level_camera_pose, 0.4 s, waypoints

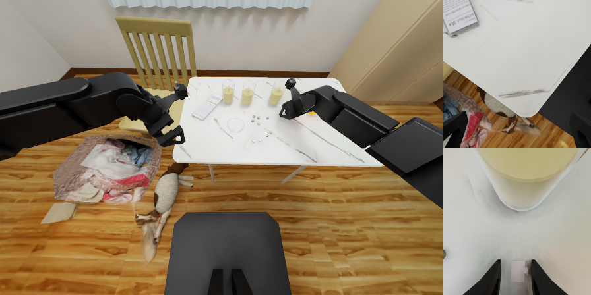R 269 455 432, -20 88 43, 90 0 43, 28. L -148 347 265, 28 94 19, 57 0 -82, 99. Base. Camera 468, 0 87 50, 100 0 0
R567614358480588543590500543028 L463587316528594519557500418099 B500500500

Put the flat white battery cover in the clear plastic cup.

R567614358479588543590500543015
